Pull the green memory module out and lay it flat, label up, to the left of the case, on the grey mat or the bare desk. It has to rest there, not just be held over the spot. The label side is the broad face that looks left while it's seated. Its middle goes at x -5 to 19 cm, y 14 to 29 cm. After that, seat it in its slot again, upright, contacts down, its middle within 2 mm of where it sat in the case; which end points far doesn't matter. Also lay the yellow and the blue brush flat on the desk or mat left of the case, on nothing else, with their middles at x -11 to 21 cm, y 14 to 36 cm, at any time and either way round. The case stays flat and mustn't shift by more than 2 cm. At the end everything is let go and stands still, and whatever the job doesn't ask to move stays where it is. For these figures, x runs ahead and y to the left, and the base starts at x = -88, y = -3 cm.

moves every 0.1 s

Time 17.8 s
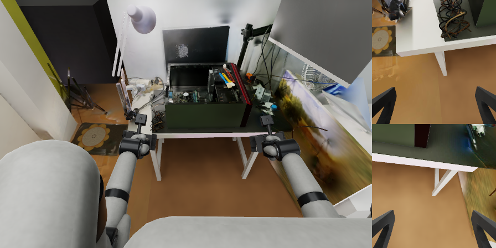C547 R584656376510569572598481504089e575599261 L449656380492568573599516496089e456599264

R500479499e500479500 L499479500e500479500
R500479499e500479499 L499478500e500479500
R500480499e500479500 L500478500e500479500
R500479500e500478500 L500479500e500478500
R500485500e500484500 L500484500e500484500
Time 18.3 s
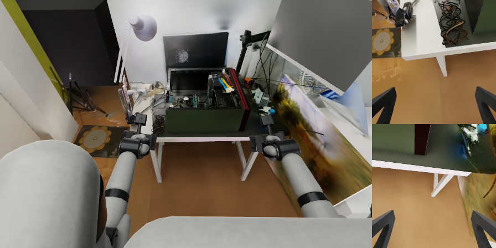C545 R584655383510569572598481504089e576599268 L450656386491568573599516496089e457599270

R499491499e500491500 L500491500e500491500
R499497499e500496499 L500496500e500496500
Re500498500 Le500497500
Re500498500 Le500498500
Re499498500 Le501498500
hold
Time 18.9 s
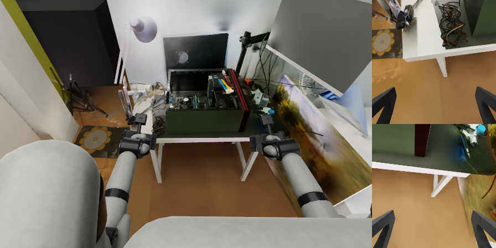C545 R584655383510569572598481504089e576599268 L450656386492568573599517496089e457600270

hold
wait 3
R496497492498501501500 L509498496499501498500
R492494486497502502500 L519497491497503495500
R489492480497503503489 L533496485496505491495
R487492475496504504489 L541496480495506489495
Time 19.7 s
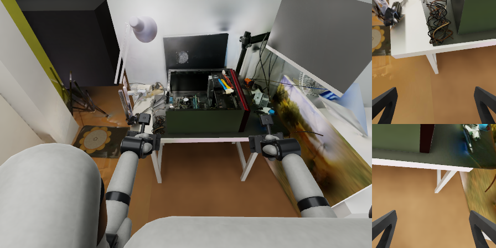C545 R580652378509572569599485502081e574601263 L458654382500571570599508492086e458601267

R486492472496504504488 L551495475493508487492
R487491473496505504494e480509480 L557494473492509485495
R487491474495505504490e476509482 L559492473492509485493
R484490474496505504493 L558492472492509485495
R485490475496504504489 L561491472492509484492
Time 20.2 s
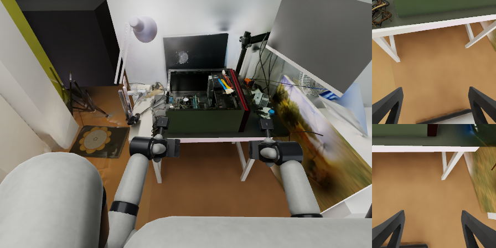C545 R573647364510577563600491495064e566606254 L486650368528577557596482478072e461604261

R486491474496504504493 L560491472492508484495
R484490474496504504490 L561490472492508484492
R482490474496504505493e472503486 L561490473493509483495
R484491477496504504491e472502489 L559490474493509484493
R485492480496504504495 L557490474492508485495
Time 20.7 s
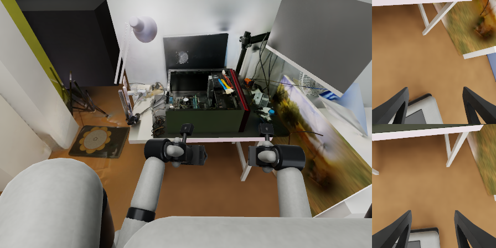C545 R566642351508582556599497489048e557608248 L516646353555573540583454469059e469605258

R489494485497503503494 L552489477493507486494
R494495489498502502500 L546490480495506487500
R497497494 L534493484496505490500
R499498498 L527496486496504492500
Re492499499 L521496490497503494500
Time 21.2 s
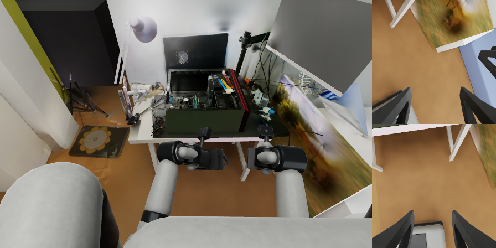C545 R564641348508584554599499487044e553608246 L533643345570565530572439467055e475606256

Re491499499 L521496490497503495500
R497499500 L513497494498502497500
R498499500 L506499497e496499502
L502500499e495499502
hold
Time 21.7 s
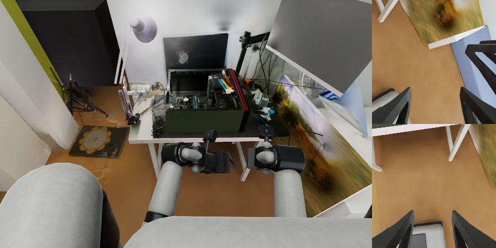C545 R563641347508584554599499487044e551608246 L538642342573563525568435467055e476606256

L500498503
L501497503
L500498503
hold
hold
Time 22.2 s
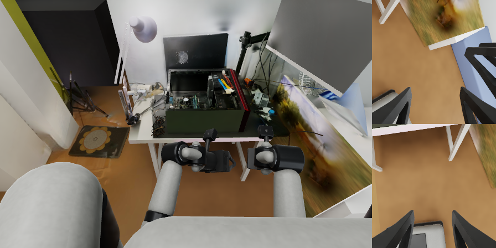C545 R563641347508584554599499487044e551608246 L538642343573563526568435467055e476606257

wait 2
B505501501
B510502502
B515503503
B518503502
B519503503
B519503503
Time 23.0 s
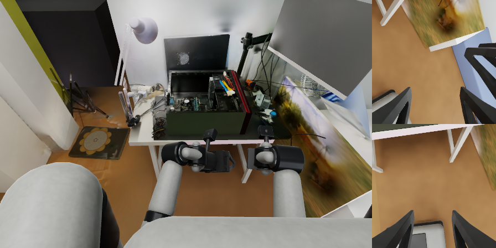C546 R563646344508584554599499487044e551612242 L538646339573563526568435467055e475611253

B519504503
B519504503
B519504503
B519504503
B518504503
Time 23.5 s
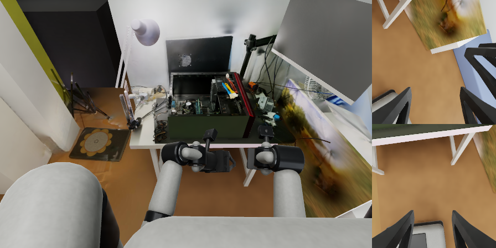C546 R564645344508584554599499486044e551611243 L539645340573563526568435466055e476610254

B518504503
B518504504
B519504504
B519503503
B519503503
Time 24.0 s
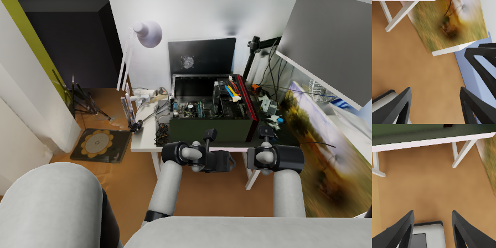C546 R565644347508584554599499487044e552611245 L539645342573563526568435467055e477609256

B519503503
B519504503
B519504503
B519504503
B519504503
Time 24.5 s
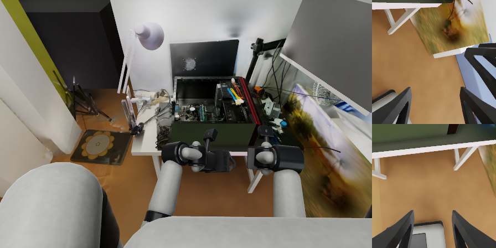C546 R563645346507584554599499487044e551612244 L538646341573563527568435467055e476610255

B518504503
B518504504
B518504504
B519503503
B519503503
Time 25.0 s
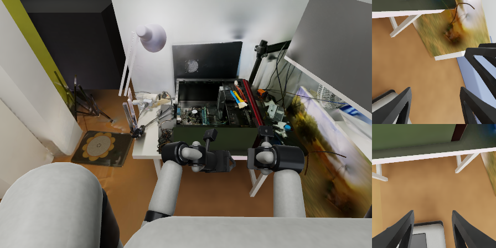C546 R564642345508584554599499486044e551609243 L539643340573563526568435466055e476607254

B519503503
B519504503
B519504503
B519504503
B519504503
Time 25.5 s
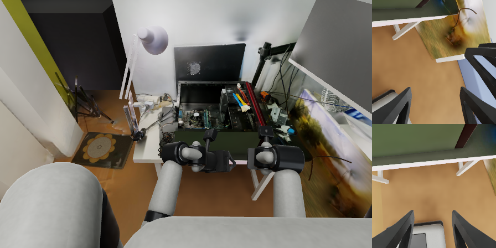C546 R562646340507584554599499488044e550613239 L537647336573563527568435467055e475611249

B519504503
B519504503
B518504503
B518503504
B518503504
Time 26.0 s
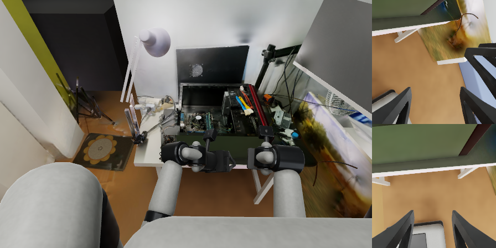C546 R562645343508584554599499486044e549611241 L537646338573563526568435466055e474610253

B519503503
B519504503
B519504503
B519504503
B519504503
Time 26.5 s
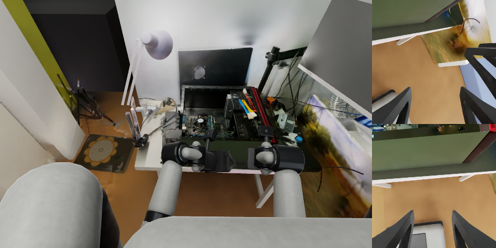C547 R566647342508584554599499487044e553613241 L540647338573563526568435466055e478612252

B519504503
B519504503
B519503503
B519503504
B519503504
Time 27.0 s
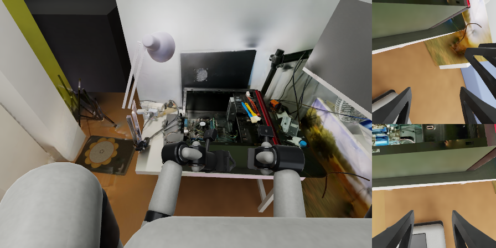C546 R561641347508584554599499487044e549608246 L536642343573563526568435467055e473606257

B519504503
B518504503
B518504503
B518504503
B519504503
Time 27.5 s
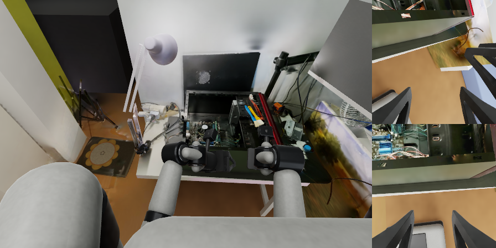C546 R561649344508584554599499487044e549616243 L536650340573563526568435467055e473614254

B519504503
B519503503
B519503503
B519503503
B519504503
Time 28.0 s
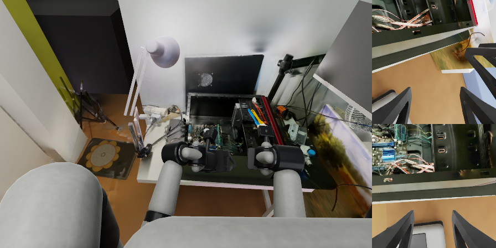C547 R564646341508584554599499486044e551612240 L539646337573563525568435466055e476611251

B519504504
B519504504
B519504503
B519504503
B518504503
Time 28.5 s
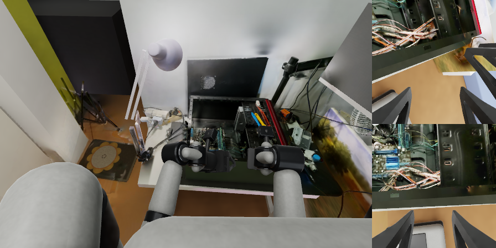C546 R564644343508584554599499486044e551611242 L538645339573563526568435466055e476609253

B518503503
B518503503
B519503503
B519504503
B519504503
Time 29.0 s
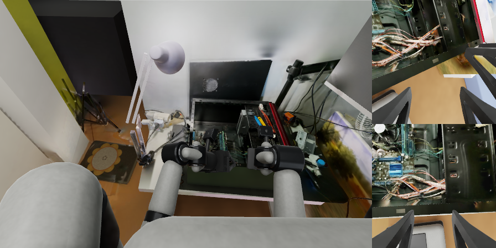C546 R565646346508584554599499487044e552612244 L540646341573563526568435467055e477611255

B519504503
B519504504
B519504504
B519503503
B519503503
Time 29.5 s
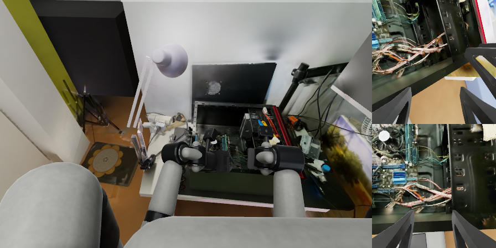C546 R565646343507584554599499487044e553612242 L540646339573563527568435467055e478611252

B519503503
B519504503
B519504503
B519504503
B518504503
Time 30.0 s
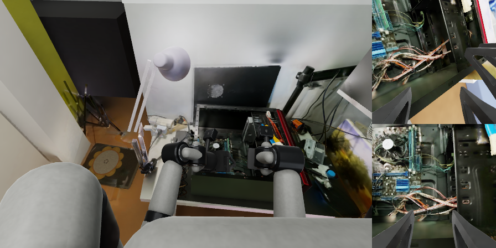C546 R560644340508584554599499487044e547610239 L535644336573563526568435466055e472609250

B518504503
B518503504
B519503504
B519503503
B519504503
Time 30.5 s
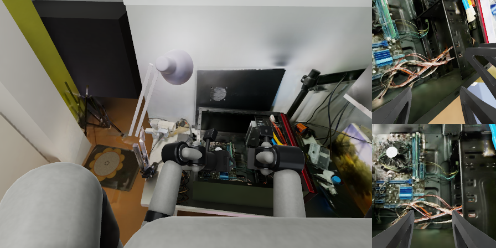C546 R563645344508584554599499487044e551612243 L538646340573563526568435467055e476610254

B519504503
B519504503
B519504503
B519503503
B519503503
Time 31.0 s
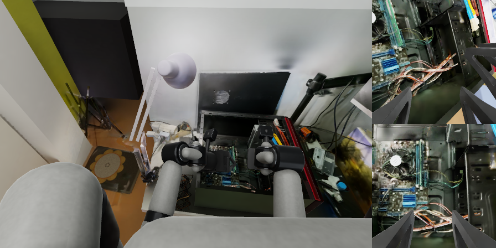C546 R566647348508584554599499486044e553613246 L540648343573563526568435466055e477612258

B519503503
B519504503
B519504504
B519504504
B519504503
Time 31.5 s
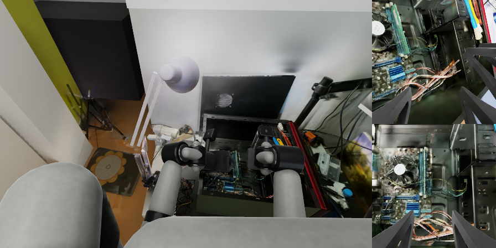C547 R564648345507584554599499487044e552615243 L539649340573563527568435467055e477613254

B518503503
B518503503
B518503503
B519504503
B519504503
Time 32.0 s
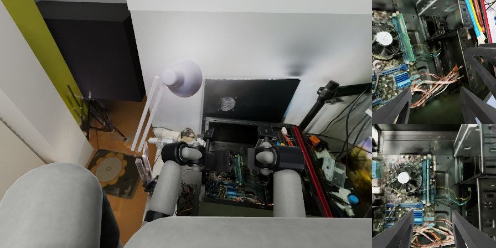C546 R563647344508584554599499486044e550613242 L538647340573563526568435466055e475612254

B519504503
B514503502
B509502501
hold
hold
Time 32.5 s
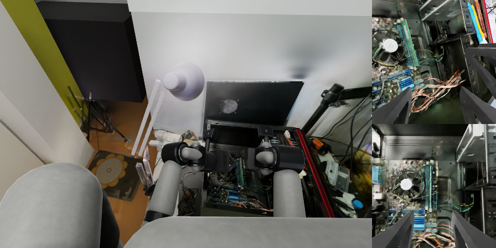C546 R564650342508584554599499486044e551617242 L539651338573563526568435466055e476615252

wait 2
R499506505498500500494
R499512509495500500494
R499522516491500501485
R502528520488501501488
R501534524486500501483
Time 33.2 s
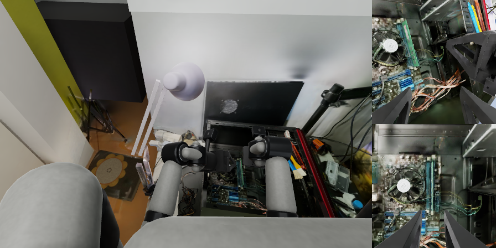C546 R563661349506591541599499487023e551615253 L539651338573563526568435466055e476615252

R499536526485500502489
R500533521487500501494
R500529517491500501500
R500525512495500501500
R502522507496500500500
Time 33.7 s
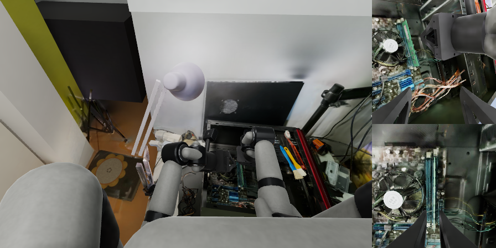C546 R563678356504597523599499487014e551609271 L539651338573563526568435466055e476615252

R501516505
R501510504499500500500
R501507504
R501506503
R501503502
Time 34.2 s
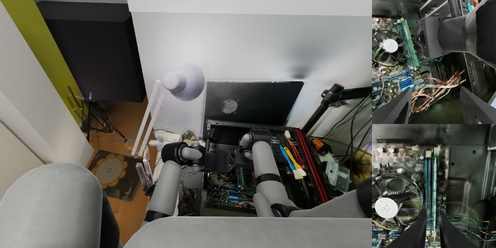C546 R563684356504598520599499487014e552607275 L539651338573563526568435466055e476615252

R502501501
R502500502
R502500502
R502500502
R502500501
R501500501
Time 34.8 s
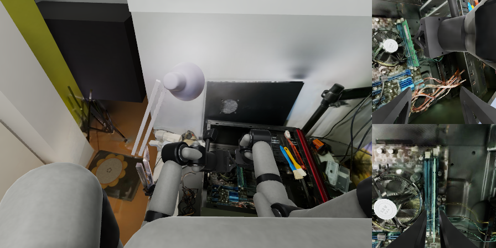C546 R563684357504598521599499487014e552607275 L539651338573563526568435466055e476615252

hold
hold
hold
hold
R500507500
R500514500
